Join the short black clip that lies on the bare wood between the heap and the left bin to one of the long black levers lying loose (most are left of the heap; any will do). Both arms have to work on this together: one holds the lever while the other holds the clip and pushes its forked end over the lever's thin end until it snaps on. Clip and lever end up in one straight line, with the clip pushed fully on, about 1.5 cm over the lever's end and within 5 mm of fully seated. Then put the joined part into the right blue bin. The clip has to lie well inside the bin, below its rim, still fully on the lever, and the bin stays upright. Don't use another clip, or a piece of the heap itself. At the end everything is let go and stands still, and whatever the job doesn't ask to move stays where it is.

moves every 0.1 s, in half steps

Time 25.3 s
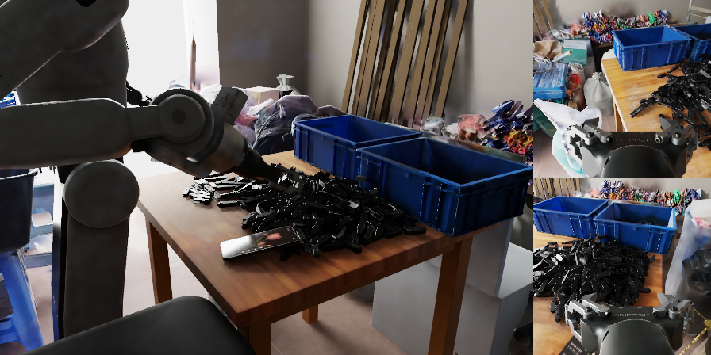C519 R513572440558558557570499429102e383533373 L427569588580556522525501403102e297525514

R505502530498492501494 L510506493497496505493
R509506560496484501494 L523510486495492510493
R513504573496480501495 L533506479496494508495e500508540
R513506572496480501493e592508452 L532506477496494508491e489488563
R513506572496480499494e600502451 L527512474495492510492
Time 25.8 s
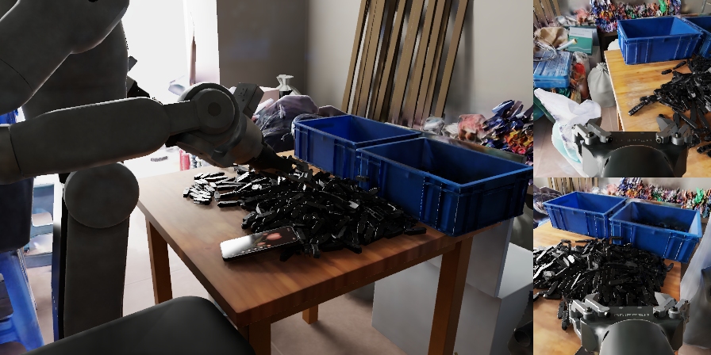C519 R516574455550560563579498439094e399536366 L433571586573563526533500406091e298525524

R508510571494478502495 L529510474495494510495
R511506572496478501493 L527514472494494513492e494444645
R513504573496480501494 L526514475495494512493e514460641
R513506572496480501500e627476463 L527512474495494512495
R511510568494478502492 L530512476495494510491
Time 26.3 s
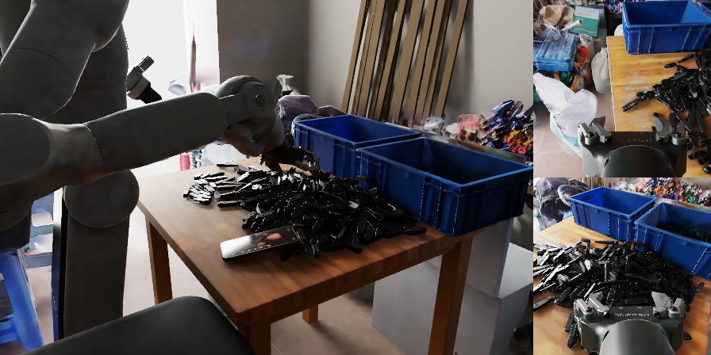C519 R518575474536563569589498455085e427535359 L439575581564572528541499409081e301518555

R513510567494480502493 L532510477497494509492
R513508567494480500495 L529510478495494510495e559518586
R511510568494480500493 L528510476495494510492e564522576
R514510569494480500494 L527512479497492509492
R515508567494480500495e612474527 L526514477497492509495
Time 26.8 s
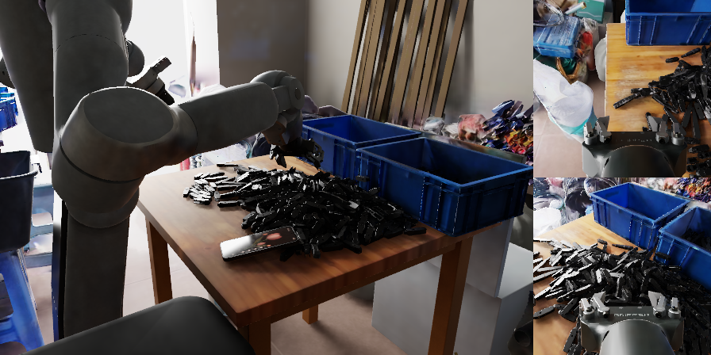C519 R521577492523566571596497472074e458529361 L446578576554578530549500413068e317527572

R517506566496482501492 L526514477495492510491e573538544
R520506567496482499493 L526514475494492508492e575532543
R518506568496480499500e592482552 L524514482497492509495
R516506568494480502493e587482556 L521518474494490508494
R518506568494482502494 L524518476495488504495e562534509
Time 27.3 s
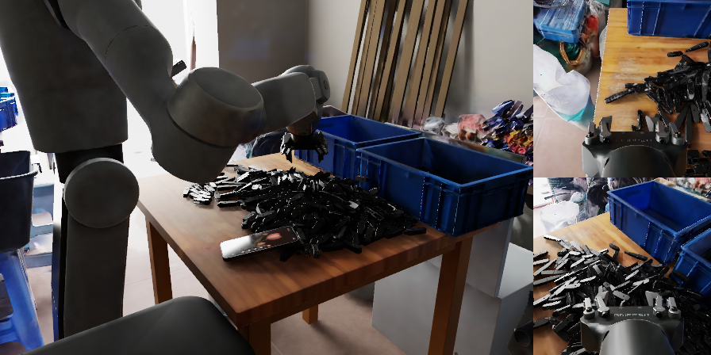C519 R524579510509569571599498489064e481526373 L451582570545584531557500418058e336538579

R516506570496482501500 L521518472495488504500e562512528
R516508570496482499493 L516518478496488506494
R518506570496482501494 L517520474496488506494
R516506570496482501495 L513518483500488506500e617386614
R518508570496482501492e557484578 L511522482498488507494
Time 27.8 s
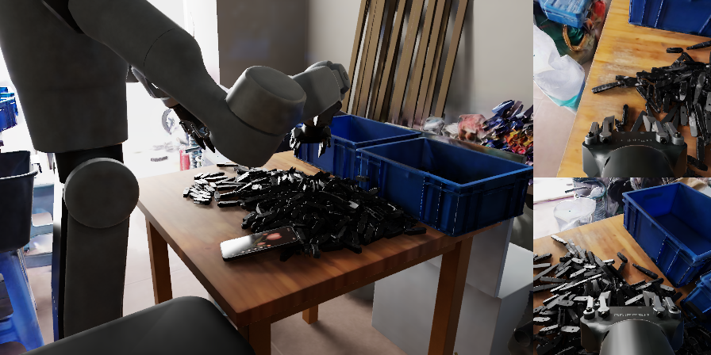C519 R527581528496572569600499507055e495527392 L456587562538587531566497425050e360524598

R514512571496482501493e556476581 L509522482498488507495
R518514568494482500500 L512520479497488505500
R511520568494480500493 L513520475497488505494
R511524568496480499494 L513522475497488505494e608448509
R511528560496482499500 L514520479499488504500e593458502
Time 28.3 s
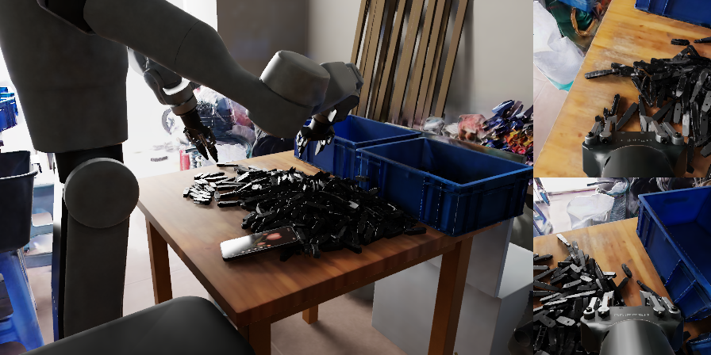C519 R528586545483575565597500525045e505523414 L459592555530590532575498434042e386509605

R508534556494484500493 L514520479499488504494
R505540555493482498494 L513522475497488505495
R501538550495482497495 L512520477497488505500e565484485
R505524528497492499500 L509512489499492503500e546478492
R505520522497494499493 L508508491499494503494
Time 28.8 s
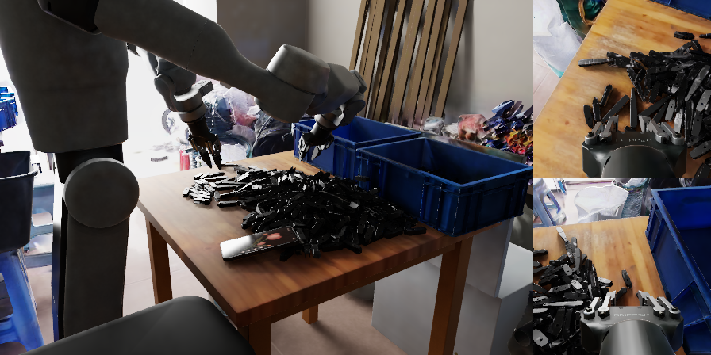C519 R528594557476577559593500538037e507522432 L461597549524592532581499441036e402505603

R504522524497492499494e503488547 L505510490499494503495
R498520528497492499500 L506510487498494501500
R502518518496492499500 L503510491499494503500e534476493
R502514514498494501500 L503508491e538466494
R504510513497496499500 L508502499500498500500
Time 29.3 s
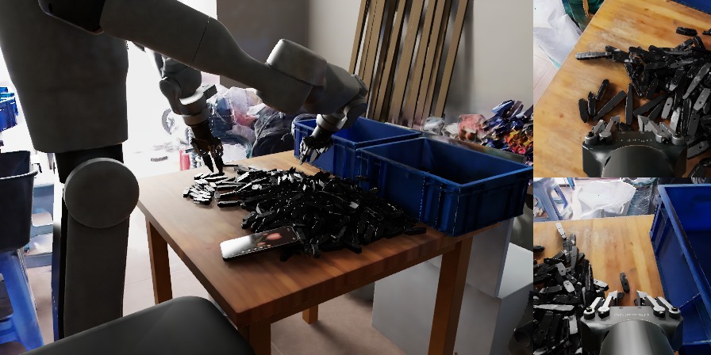C519 R528598562472578556590500544032e507520442 L462599546521592532583500445032e409502601

R503510510 L501504497
R500506513500496500500 L503504495500496500500e522482495
R499508511 L504504492e527476493
R502510508497496499500 L505502496501498502500
R500506506
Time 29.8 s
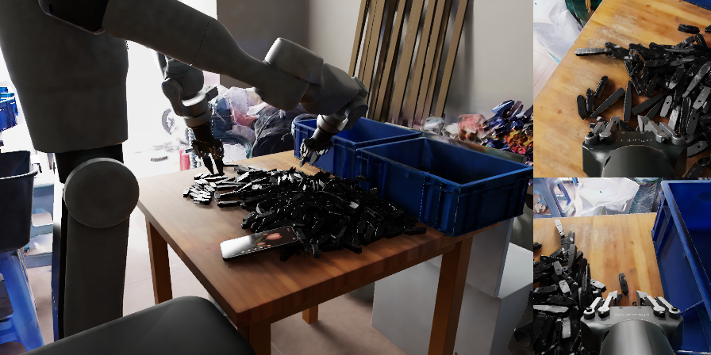C519 R528600565471579554589500547032e506520447 L463600545520593532585500447032e412499599

R501500504
Le506486500
Le506486500
hold
hold
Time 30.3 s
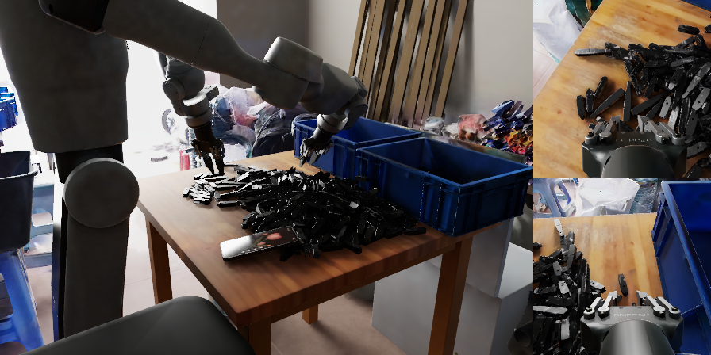C519 R528600565471579554588500547032e506519448 L463599545519593532585500447032e413498599

hold
hold
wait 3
R499502503 L503502503
R495504504 L507504508500502500500
R493504504 L506504513500504500500
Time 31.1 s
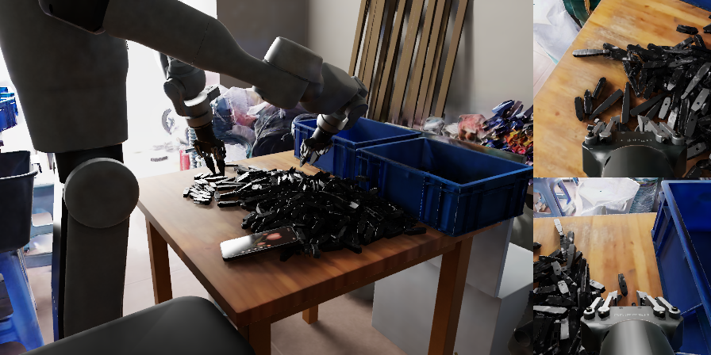C519 R528600565471579554588500547032e506519448 L464600546520593531584500446032e413498599

R493504504 L504504513500504500500e497478505
R493504504 L503502510e505474503
R491504505 L506500511500502500495
R491506505 L506502511500504500495
R489506506 L504504513
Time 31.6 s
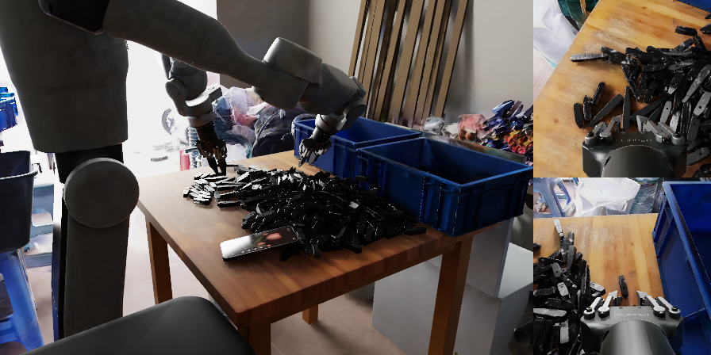C519 R527601566471579554588500547032e506520449 L465601548521593530583500444028e413494600

R490506503 L506504513500504500500
R492504502 L506502511
R492504502 L504502511e501484502
R491506505 L506502511500504500500e501484502
R489506506 L507502515
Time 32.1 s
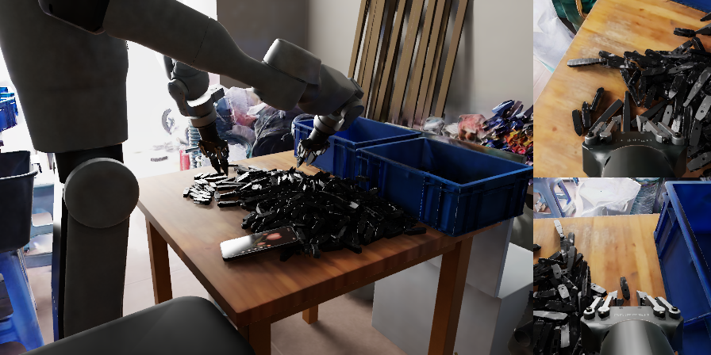C519 R526601567471579554588500547032e506520449 L467601550522593529581499441027e412492601

R491506505 L504502513500504500500
R492504502 L503502510
R495508504 L502506506
R495514504 L501510504
R495516504 L501512502
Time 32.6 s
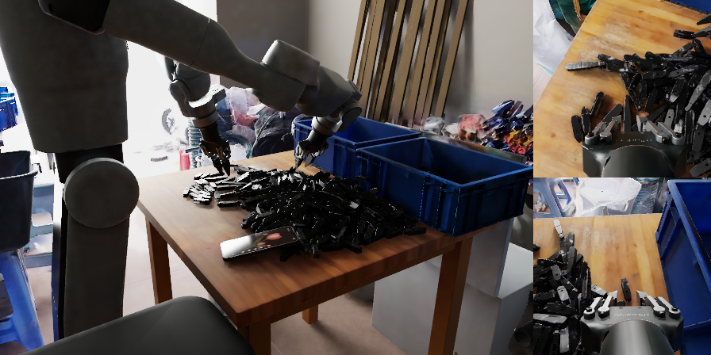C519 R525603568471579554588500547032e505521450 L468602552523593529580499440027e411492601

R494512502 L498510501
R497510503 L498510501
R496512506 L498512501
R496516506 L498514501
R495512504 L499510498
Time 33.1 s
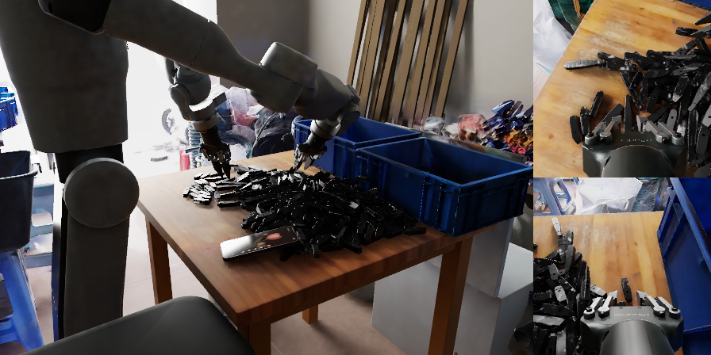C519 R524605569471579554588500547032e504522452 L468605553523593529580499440027e411493601

R497510503 L497510499
R497512503 L498512501
R495512504 L498512501
R495514504 L500512500
R496514506 L499512498
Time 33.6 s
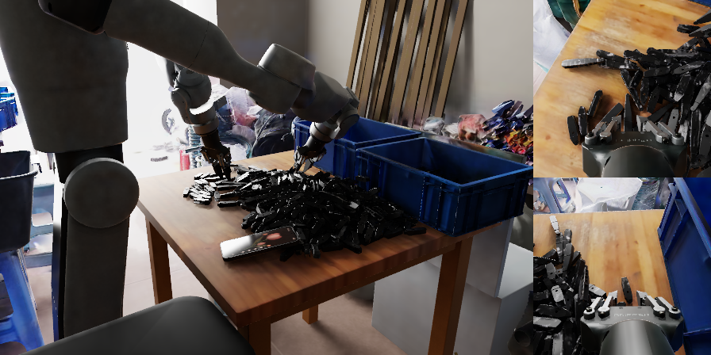C519 R524607570471579554588500547032e503523453 L468607553523593529580499440027e411495601

R497512503 L498512501
R497512503 L498512501
R497514503 L498512501
R495512504 L497510499
R500500500 L500500500
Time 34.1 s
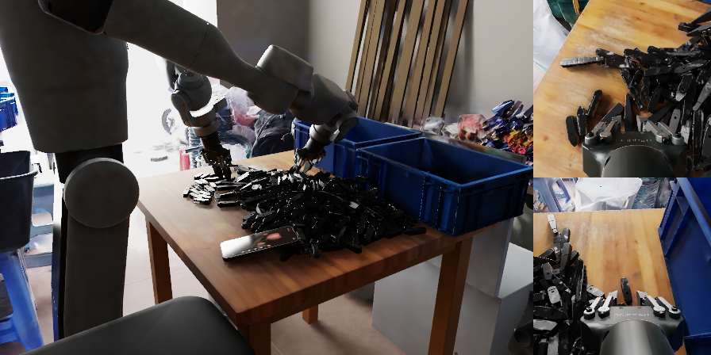C519 R524609571471579554588500547032e502523455 L468608553523593529580499440027e411495601

R500500500
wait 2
R500502500500500500490 L500500500500500500495
R500500500500500500490 L500500500500500500495
R500500500500500500488 L499500498500500500491
R500500500500500500493 L499498498500500500493
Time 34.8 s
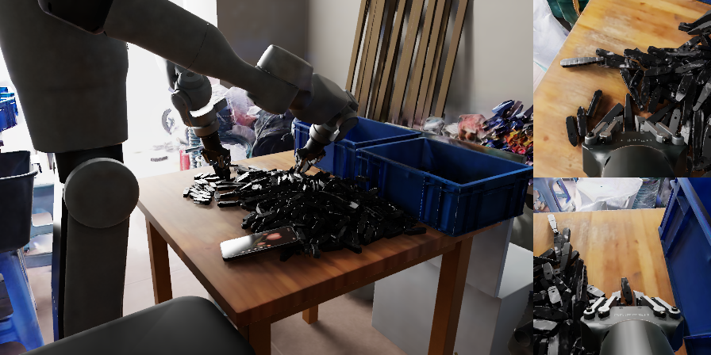C519 R523609571471579554588500547020e502523455 L468608553523593529580499440020e411495601

R500500500500500500493 L500498500500500500493
hold
R500498500500500500495 L500500500500500500495
hold
R500498500500500500486 L500498500500500500486
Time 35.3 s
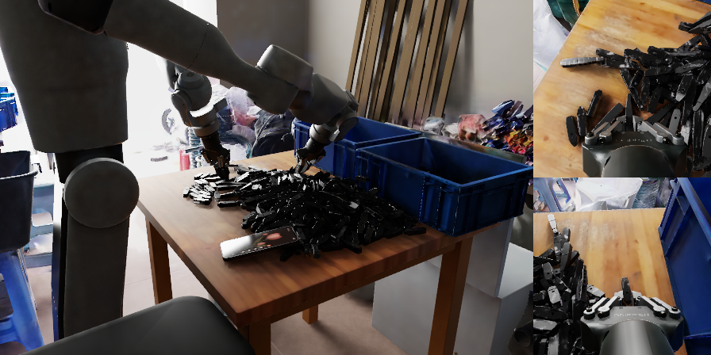C519 R524609570471579554588500547014e502523455 L468608553523593529580500440013e411495601

R498498501500500500486 L500498500500500500487
R498498501500500500487 L500500500500500500488
R500498500500500500487 L500500500500500500488
R500500500500500500487 L500500500500500500488
hold
R500494500 L500472500
R499490498 L500442500
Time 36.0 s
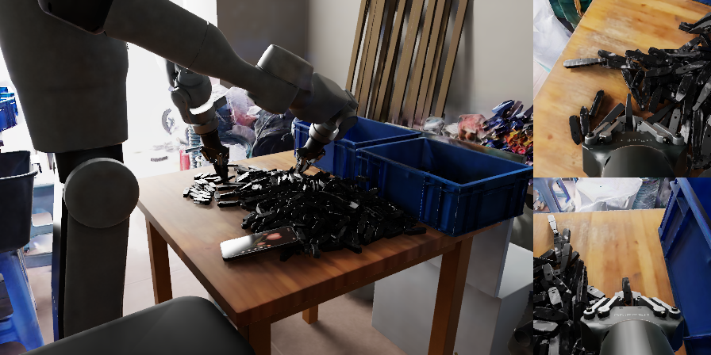C519 R523608571471579554588500547014e503523455 L468605553522593530580500440013e411494601

R500488500 L507444502499504498490
R502488499 L506460504499508498490
R503486501 L507474515500520500490
R503484501 L514478518499530498490
R501484502 L516486531501532497490
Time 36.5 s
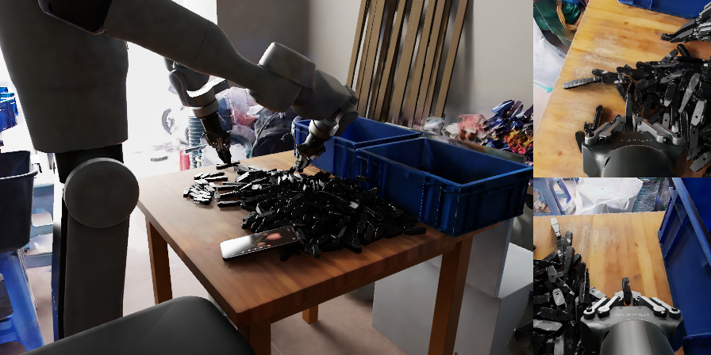C519 R523605570471579554588500547013e504522453 L471596556528593525569499427013e404486605

R501486502 L518492536502532499490
R501486502 L519496538502532499490
R503486501 L521498538501532497490
R503486501 L518500536500530500490
R501486504 L518500536500530500490e453496511
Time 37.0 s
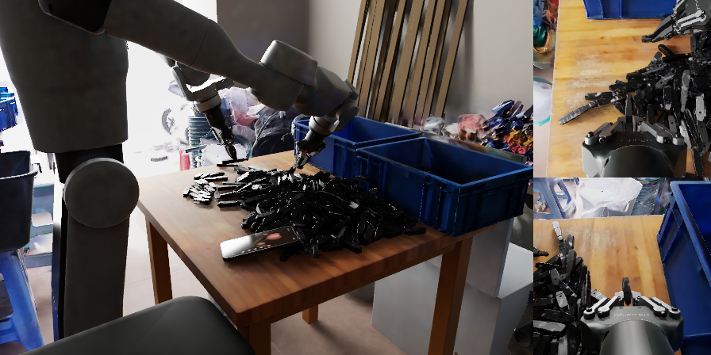C519 R523603570471579554588500547013e504521452 L476595563535592514542498409013e393480608

R499486504 L519498540501532497490e454500508
R499488504 L518500536501530497490
R499488503 L518500536502530499490
R499488503 L519500538502532499490
R497488505 L518500543502530499490
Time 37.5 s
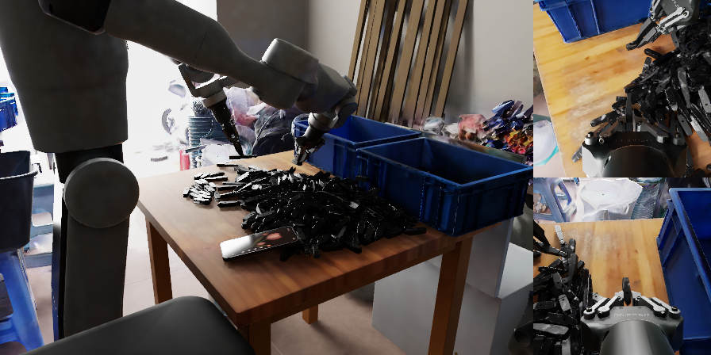C519 R523600571471579554588500547013e505520452 L481594570540592503512498401013e385478610

R497490505 L517502541500530500490
R498490507502498499490 L519500540501530497490
R498490507 L519500544502530499490
R496492508500496500490 L515500541500530500490e515468495
R492492509e504486511 L518500543502530499490e523462495
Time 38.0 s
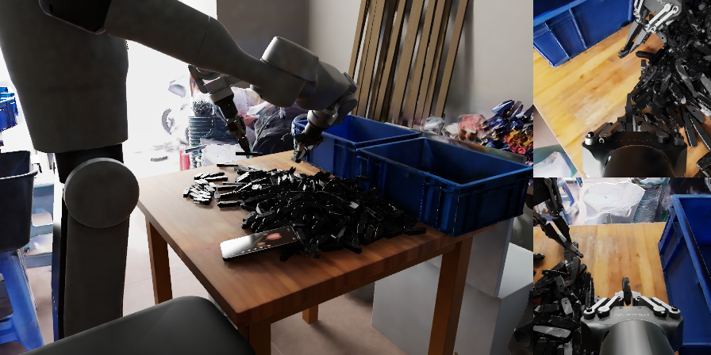C519 R521598572470579553587501549013e505519452 L486594578540591490481497402013e385474609

R495492510 L518500543504532499490
R496496508502498499490 L520500542501530497490
R492496509502496499490 L522500543501530497490
R490494509 L522500543502532499490e542476488
R490494509500496500490 L522498543502532499490e544478488
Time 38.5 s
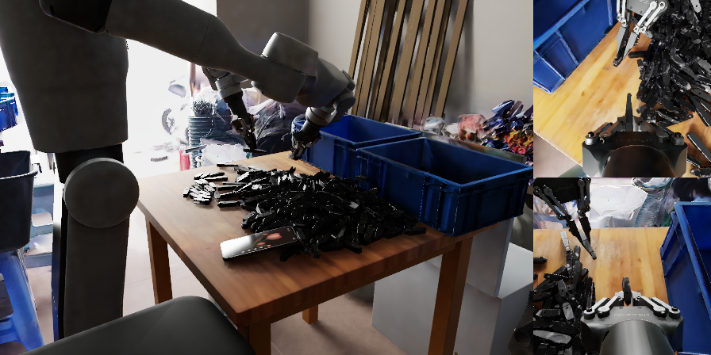C519 R519597574468579553586500551013e505518454 L491594585536591477451498413013e393469607

R490494509 L522498548504530499490
R493496511 L524500549504530499490
R492496509500498500490 L527502546502530499490
R494498508 L517504534502516499490
R496496508 L516504531504518499490
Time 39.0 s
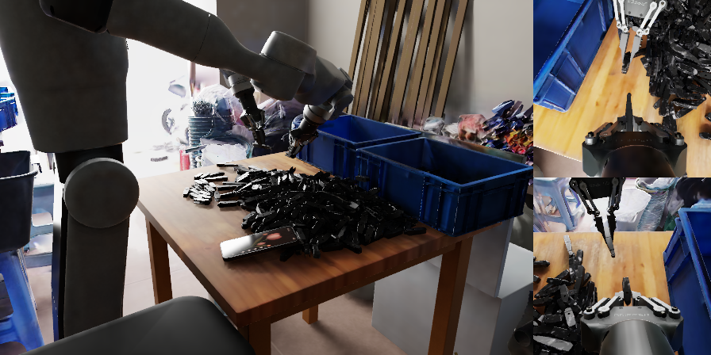C519 R517596575467579552585501552013e505517456 L497593593530590470431499428013e402469604

R496496506500498500490 L516506518502528499490
R496498506 L516504518502518499490
R496498508 L515504514502510499490e515518495
R497500505 L514506504500510500490e517520494
R499498504502498499490 L518504498500510500490
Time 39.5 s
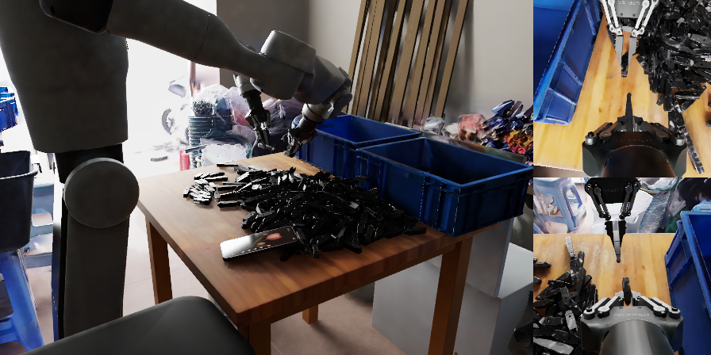C519 R516595576466578552584501553013e505517457 L501594594526590466421500439013e409473602

R499498503 L516504503500508500490
R499498503 L513504502500508500490
R499498504 L511504503502508499490
R499500504 L513502502502508499490
R499500504 L507502502
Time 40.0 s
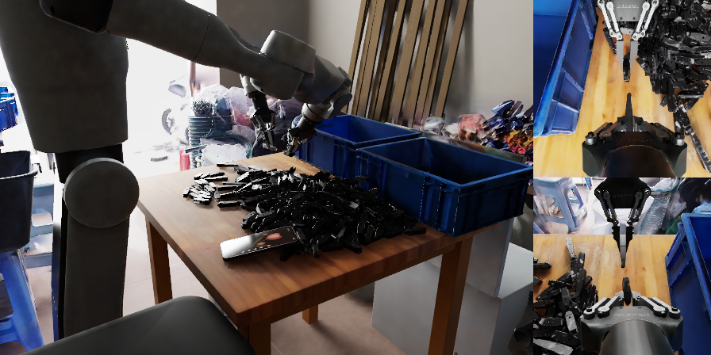C519 R516595577466578552584501554013e505517457 L504594594524591465417500445013e414475600

Re502490506 L503502503
Re503490503
hold
hold
hold
